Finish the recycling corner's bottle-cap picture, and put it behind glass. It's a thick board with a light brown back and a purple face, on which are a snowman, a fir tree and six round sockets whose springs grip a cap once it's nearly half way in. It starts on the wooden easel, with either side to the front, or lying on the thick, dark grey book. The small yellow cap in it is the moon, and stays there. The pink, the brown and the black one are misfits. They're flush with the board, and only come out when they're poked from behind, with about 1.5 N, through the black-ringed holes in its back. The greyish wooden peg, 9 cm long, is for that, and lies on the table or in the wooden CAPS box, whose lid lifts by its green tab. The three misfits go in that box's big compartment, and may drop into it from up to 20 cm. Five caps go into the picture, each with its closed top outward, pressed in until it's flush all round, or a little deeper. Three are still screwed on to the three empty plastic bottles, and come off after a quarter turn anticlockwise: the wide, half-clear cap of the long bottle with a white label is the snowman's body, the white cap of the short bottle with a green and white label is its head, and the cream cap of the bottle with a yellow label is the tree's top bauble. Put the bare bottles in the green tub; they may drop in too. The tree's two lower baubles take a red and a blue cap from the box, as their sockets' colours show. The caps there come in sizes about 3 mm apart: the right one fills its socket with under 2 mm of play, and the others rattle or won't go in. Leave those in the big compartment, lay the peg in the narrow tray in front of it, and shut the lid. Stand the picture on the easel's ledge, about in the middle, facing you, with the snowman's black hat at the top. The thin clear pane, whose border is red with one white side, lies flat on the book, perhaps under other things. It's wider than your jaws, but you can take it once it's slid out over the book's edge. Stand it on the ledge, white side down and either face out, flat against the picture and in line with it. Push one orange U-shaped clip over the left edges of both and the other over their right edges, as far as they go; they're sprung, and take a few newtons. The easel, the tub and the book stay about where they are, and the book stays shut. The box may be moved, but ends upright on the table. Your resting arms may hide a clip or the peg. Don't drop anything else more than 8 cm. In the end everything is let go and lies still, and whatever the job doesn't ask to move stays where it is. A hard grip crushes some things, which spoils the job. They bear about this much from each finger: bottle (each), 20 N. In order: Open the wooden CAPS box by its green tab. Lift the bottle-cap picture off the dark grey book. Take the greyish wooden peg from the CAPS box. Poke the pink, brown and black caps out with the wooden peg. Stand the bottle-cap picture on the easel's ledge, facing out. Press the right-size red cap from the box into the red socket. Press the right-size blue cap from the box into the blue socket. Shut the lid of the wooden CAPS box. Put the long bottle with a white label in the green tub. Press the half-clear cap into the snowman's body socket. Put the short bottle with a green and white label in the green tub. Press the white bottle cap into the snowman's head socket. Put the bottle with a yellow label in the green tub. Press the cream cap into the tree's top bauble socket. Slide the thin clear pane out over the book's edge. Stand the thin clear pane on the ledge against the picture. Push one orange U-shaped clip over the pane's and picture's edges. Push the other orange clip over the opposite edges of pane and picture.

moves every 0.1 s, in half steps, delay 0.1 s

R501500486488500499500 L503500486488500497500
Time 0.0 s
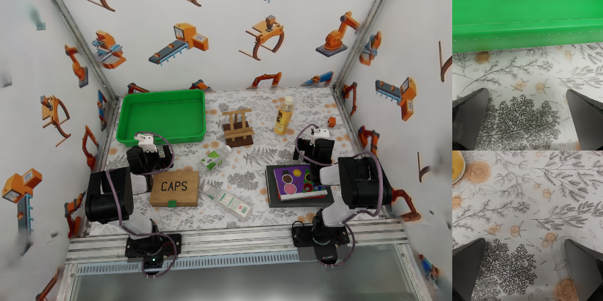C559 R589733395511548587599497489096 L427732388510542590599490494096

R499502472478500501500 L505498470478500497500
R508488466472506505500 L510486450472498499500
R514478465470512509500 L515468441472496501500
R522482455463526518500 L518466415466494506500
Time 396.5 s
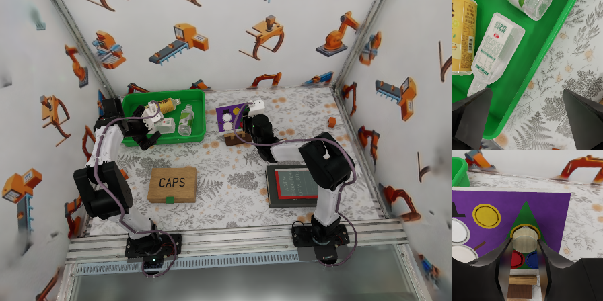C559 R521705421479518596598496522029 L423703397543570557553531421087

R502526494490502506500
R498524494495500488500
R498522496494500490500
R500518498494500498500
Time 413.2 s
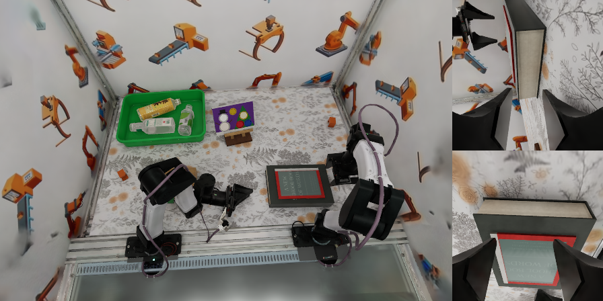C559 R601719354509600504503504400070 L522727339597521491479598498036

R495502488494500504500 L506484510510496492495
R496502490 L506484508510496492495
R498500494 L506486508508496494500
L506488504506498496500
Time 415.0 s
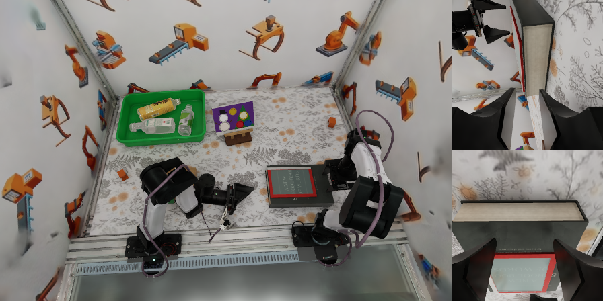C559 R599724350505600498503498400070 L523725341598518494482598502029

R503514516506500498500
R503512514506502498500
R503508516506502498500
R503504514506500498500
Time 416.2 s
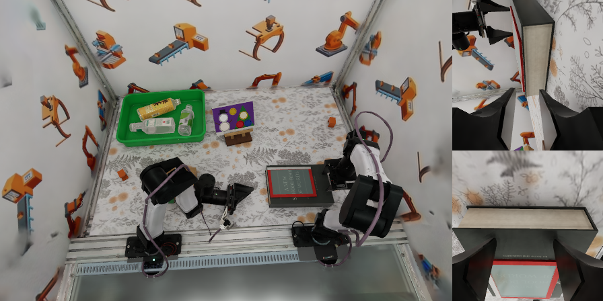C559 R600726352507600501502501400070 L523725341598518494482598502029

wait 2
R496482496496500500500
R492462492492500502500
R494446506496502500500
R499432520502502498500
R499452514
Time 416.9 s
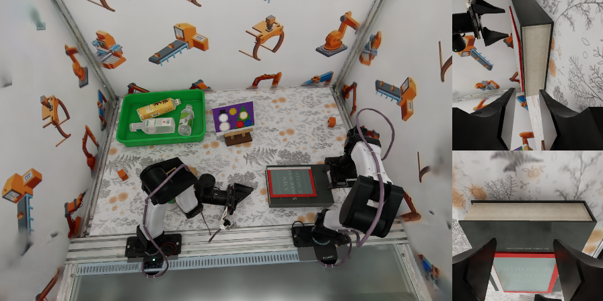C559 R600722353507600502501502400070 L523726341598519494482598501029

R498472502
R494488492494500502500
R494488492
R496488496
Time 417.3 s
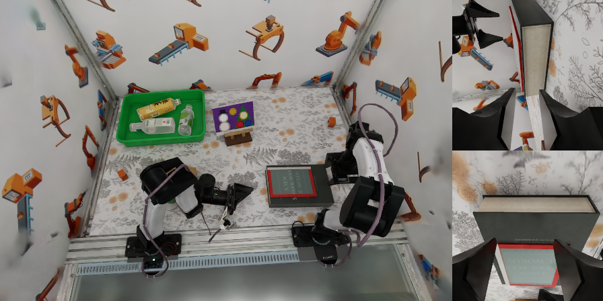C559 R600719355507600503500503400070 L523726341598519494482598501029

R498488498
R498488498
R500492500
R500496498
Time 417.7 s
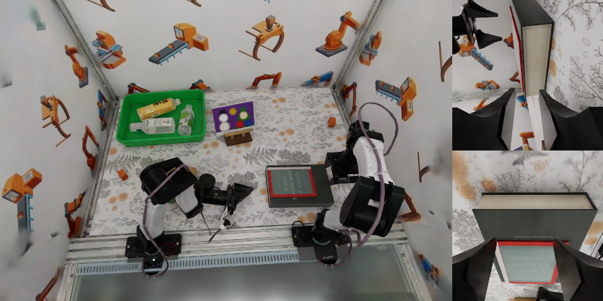C559 R599717354507600502501502400070 L523725341598518494482598501029

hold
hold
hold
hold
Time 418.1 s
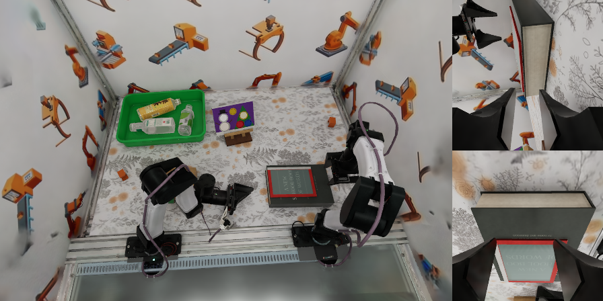C559 R599717354506600501501501400070 L523725341598518494482598501029

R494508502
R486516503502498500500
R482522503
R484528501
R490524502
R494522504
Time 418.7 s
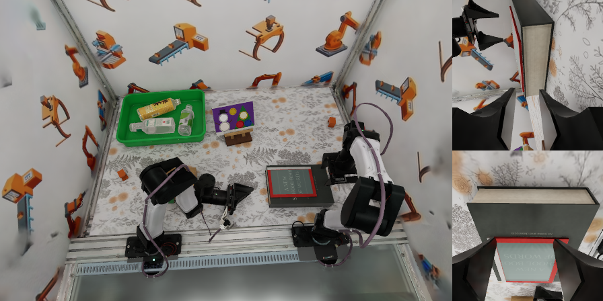C559 R596719354506600500503500400070 L523725341598518494482598501029

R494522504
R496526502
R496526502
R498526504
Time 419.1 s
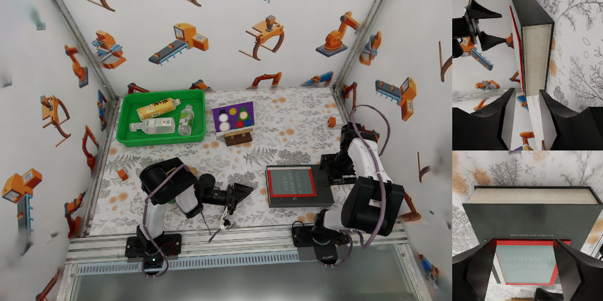C559 R595720354506600500502500400070 L523725341598518494482598501029

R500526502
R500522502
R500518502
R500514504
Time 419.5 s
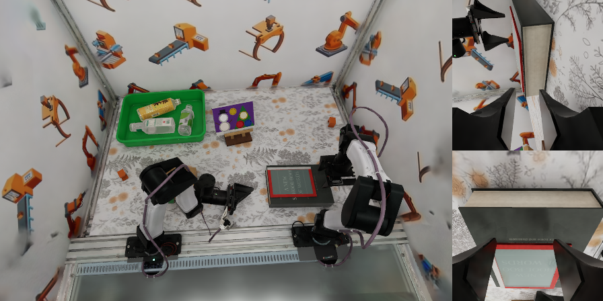C559 R595722354506600501502500400070 L523725341598518493482598501029

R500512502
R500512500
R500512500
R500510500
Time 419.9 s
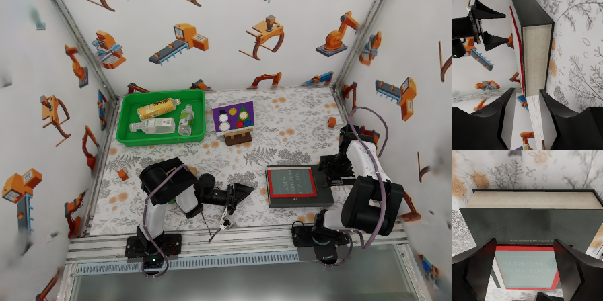C559 R595723354506600501502501400070 L523725341598518493482598501029

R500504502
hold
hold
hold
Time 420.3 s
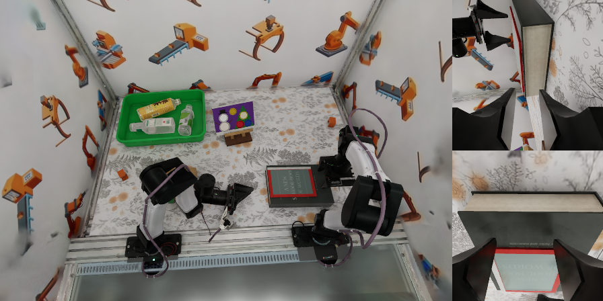C559 R595724354506600502502501400070 L523725341598518493482598501029

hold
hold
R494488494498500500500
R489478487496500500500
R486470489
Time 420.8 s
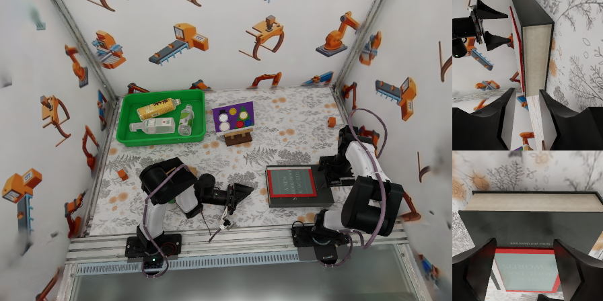C559 R595724354506600502502502400070 L523725341598518493482598501029

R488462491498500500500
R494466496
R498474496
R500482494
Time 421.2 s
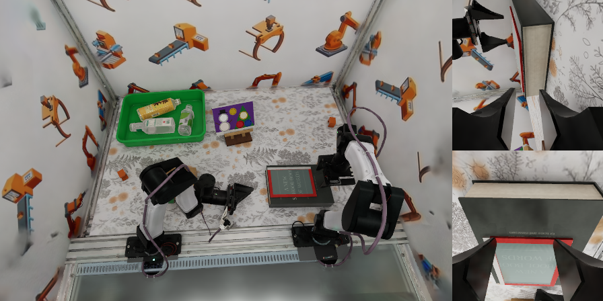C559 R593721354506600502502502400070 L523725341598518493482598501029

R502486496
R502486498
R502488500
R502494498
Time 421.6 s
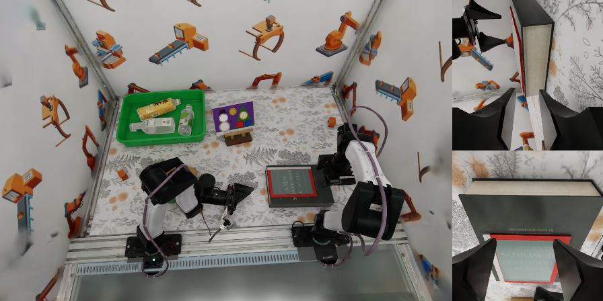C559 R593720353506600502502502400070 L523725341598518493482598501029

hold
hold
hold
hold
